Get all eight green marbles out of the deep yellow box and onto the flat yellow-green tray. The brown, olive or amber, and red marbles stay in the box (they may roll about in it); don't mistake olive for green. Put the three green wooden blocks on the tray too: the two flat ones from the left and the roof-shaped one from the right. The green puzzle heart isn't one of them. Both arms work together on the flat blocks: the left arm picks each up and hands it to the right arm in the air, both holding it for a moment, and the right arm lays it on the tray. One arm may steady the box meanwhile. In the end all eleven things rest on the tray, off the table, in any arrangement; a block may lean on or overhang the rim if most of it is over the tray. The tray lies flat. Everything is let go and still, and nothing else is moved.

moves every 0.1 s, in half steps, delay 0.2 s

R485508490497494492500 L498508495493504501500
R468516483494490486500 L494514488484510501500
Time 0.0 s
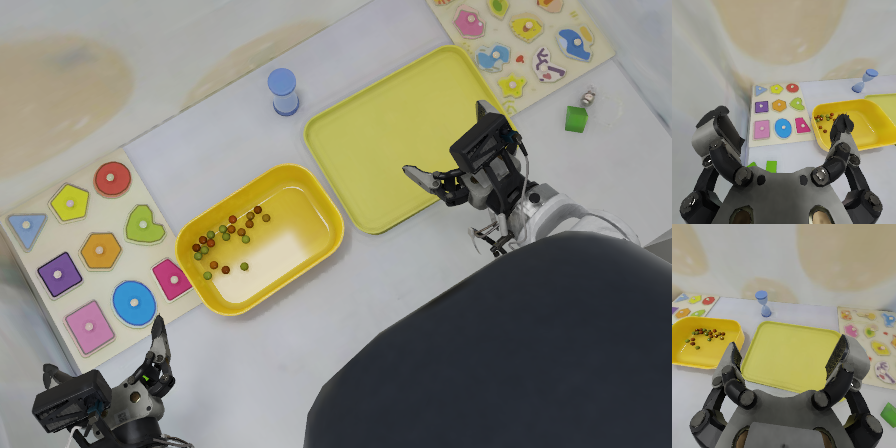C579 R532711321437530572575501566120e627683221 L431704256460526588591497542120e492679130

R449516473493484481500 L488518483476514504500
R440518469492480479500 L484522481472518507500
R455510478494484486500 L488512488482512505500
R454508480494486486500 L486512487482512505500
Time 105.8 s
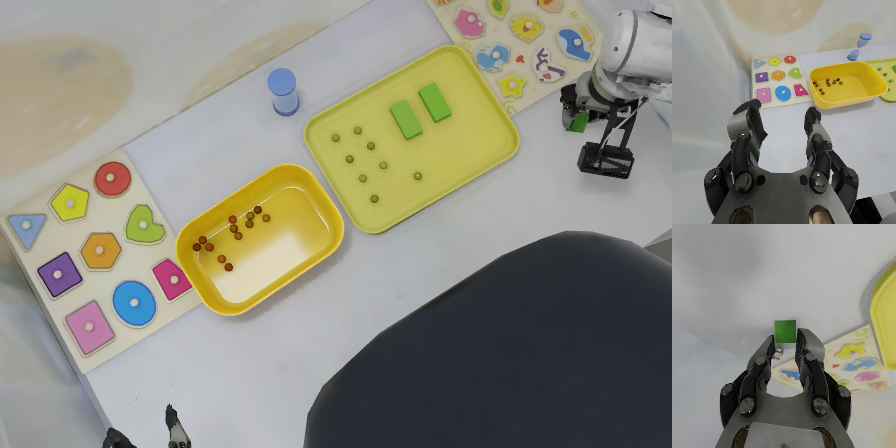C579 R596752340500600500402500517028e637641291 L442710231464534587592500538054e420633139

R499502497500500500490
R499472497
R501442498
R497424507
R496422509
R495452506
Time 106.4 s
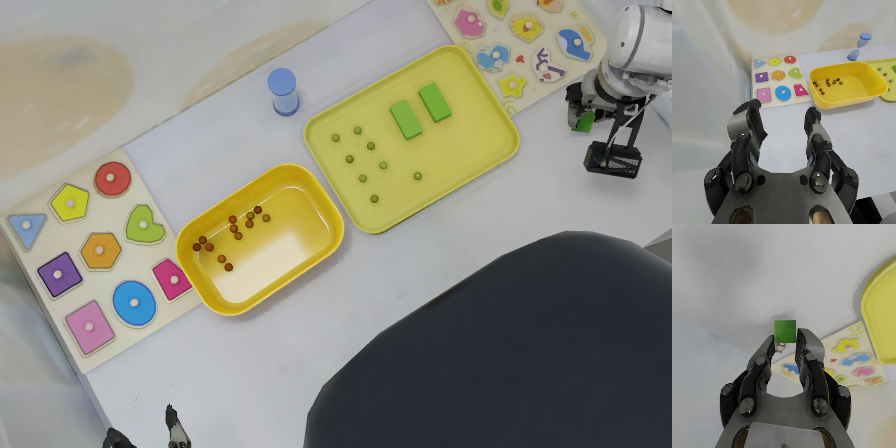C579 R596744339501600499401501517028e639639289 L442710231464534587592500538054e420633139

R497480507
R498496504
R498496504
R498496504
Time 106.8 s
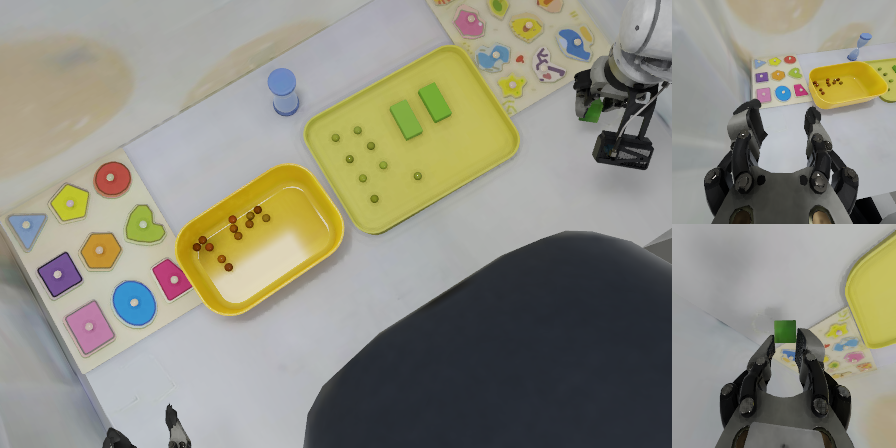C579 R596738339500600500401500517028e641637286 L442710231464534587592500538054e420633139

R498496504
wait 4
R478504494500508500490
R457508488500518500490
R433512483499522502490
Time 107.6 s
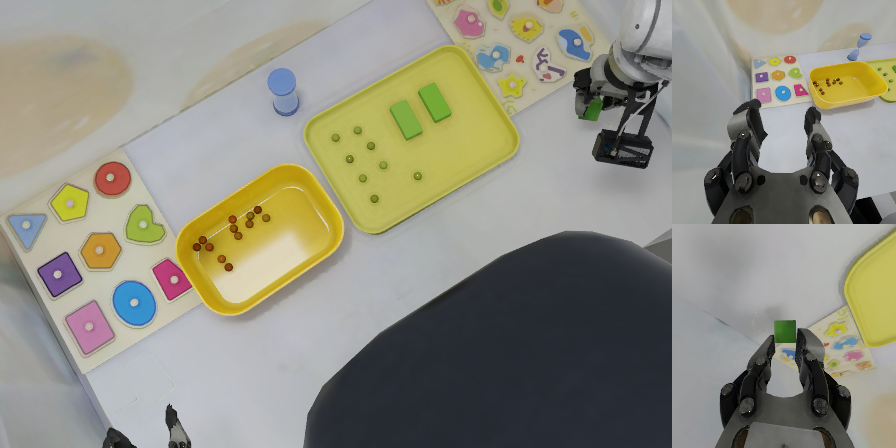C579 R595738340501600501402500521028e640638287 L442710231464534587592500538054e420633139

R429516481499522506490
R456510486500512500490
R471508486498510495490
R450506489500518496490e453462553
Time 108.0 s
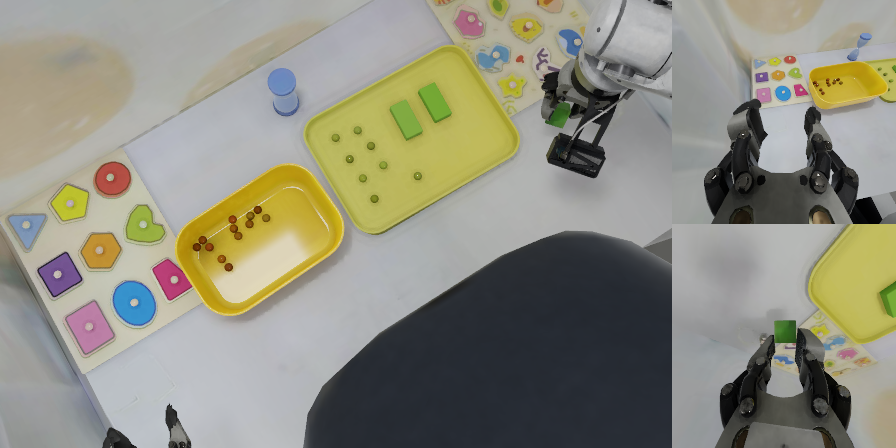C579 R583740336497600501406497534028e636638292 L442710231464534587592500538054e420633139

R428504492502522496490e442466561
R431504491503520495490e440476556
R434512486502518496490
R434520480499520497490
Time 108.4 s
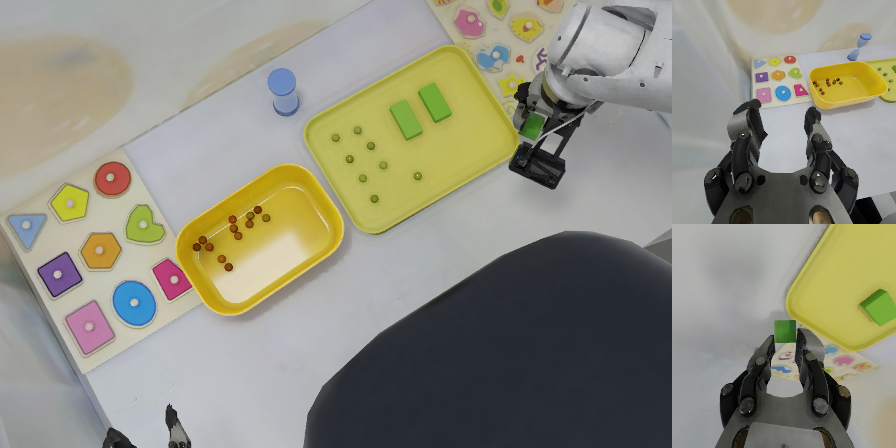C579 R571742334499600501412499547028e628635300 L442710231464534587592500538054e420633139

R433522477498520499490
R434524481500526500490
R437530483499532497490
R463522489499518497490e450500525
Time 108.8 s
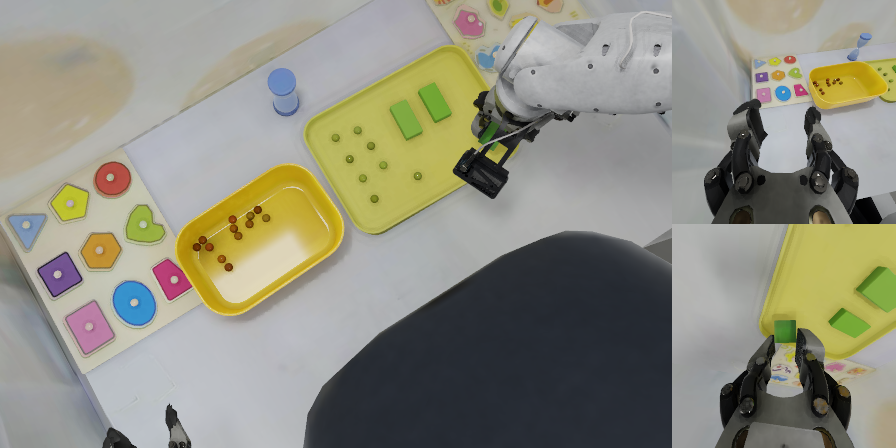C579 R557745330499600501422499562028e617635308 L442710231464534587592500538054e420633139

R481516493501510498490
R491516496501516498490
R488518497500510500490
R493522497
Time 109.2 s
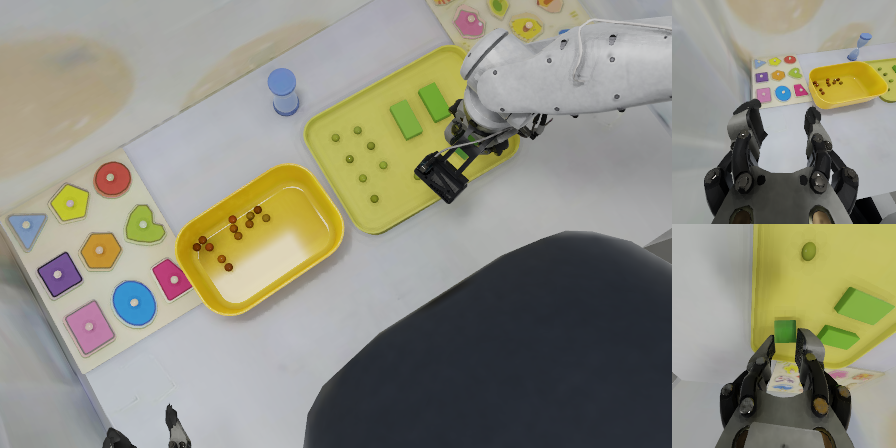C579 R551749329499600501431499573028e610636312 L442710231464534587592500538054e420633139

R496516498499502497518
R501508498499502497518
R502502501500500500513
hold
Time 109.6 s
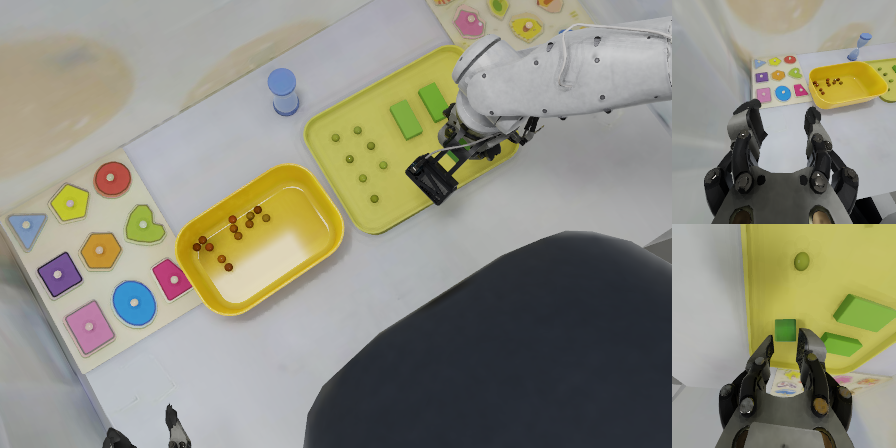C579 R550751328500600500432500573043e607637312 L442710231464534587592500538054e420633139

hold
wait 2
R501480498
R501456498
R500426496
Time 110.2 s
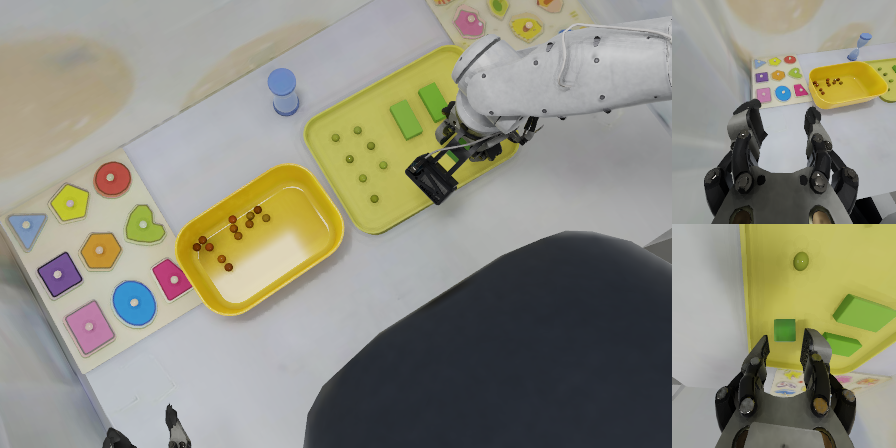C579 R550750328500600500432500573045e609635312 L442710231464534587592500538054e420633139

R503408493
R507400486
R510402480
R508422479
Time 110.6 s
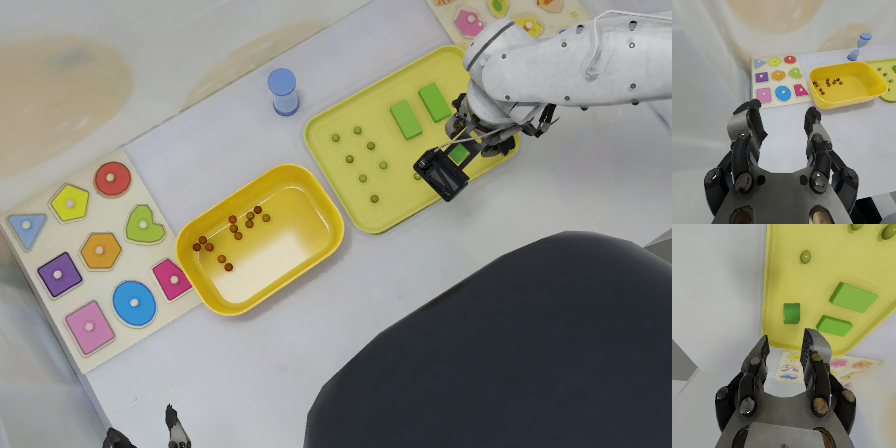C579 R552734325501600499432501574045e616631308 L442710231464534587592500538054e420633139

R509440482
R505468489
R501488498
hold
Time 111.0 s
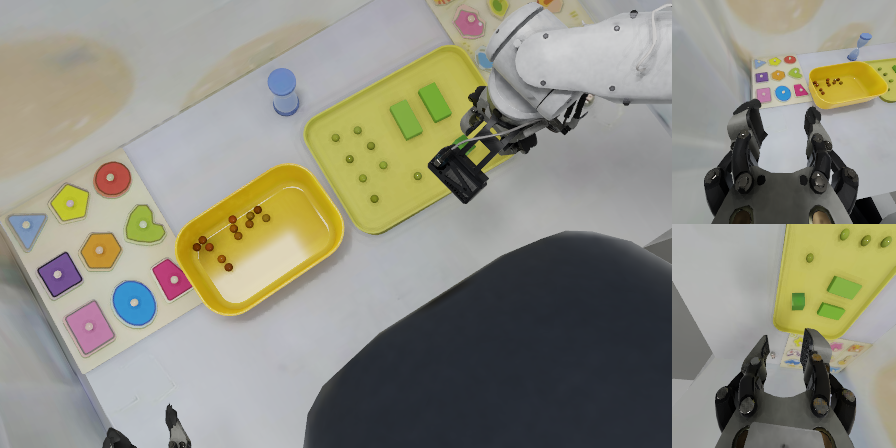C579 R554722322500600500432500574045e623628304 L442710231464534587592500538054e420633139

hold
hold
hold
hold
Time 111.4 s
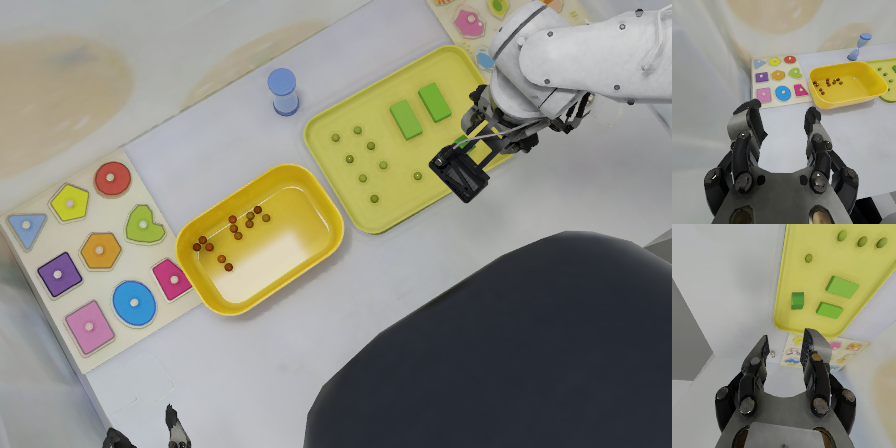C579 R554721322500600500432500574045e624628304 L442710231464534587592500538054e420633139

hold
hold
hold
hold
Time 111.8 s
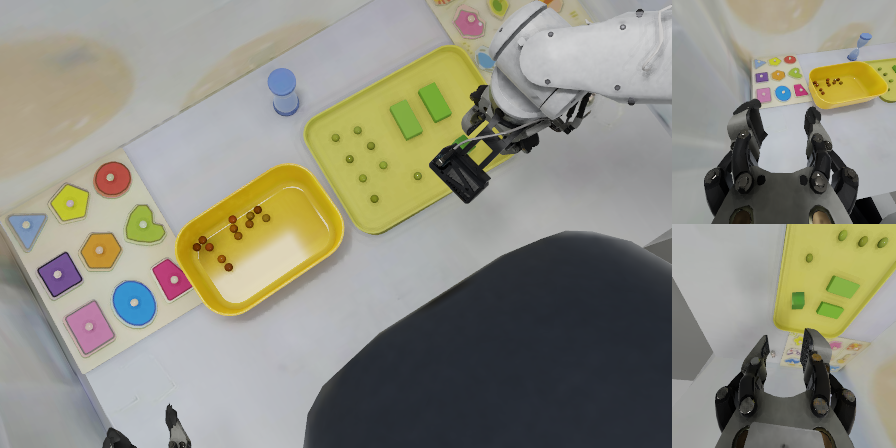C579 R554721322500600500432500573045e624628303 L442710231464534587592500538054e420633139

hold
hold
hold
hold
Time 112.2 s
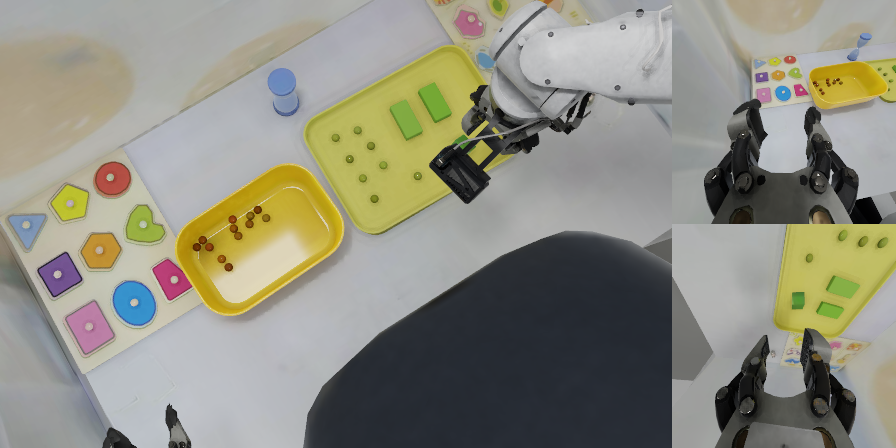C579 R554721322500600500432500573045e624628303 L442710231464534587592500538054e420633139

hold
hold
hold
hold
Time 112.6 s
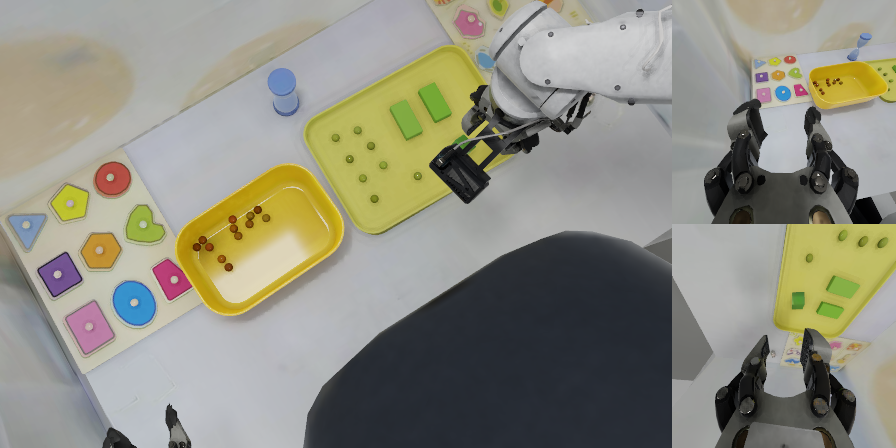C579 R554721322500600500432500573045e624628303 L442710231464534587592500538054e420633139

done
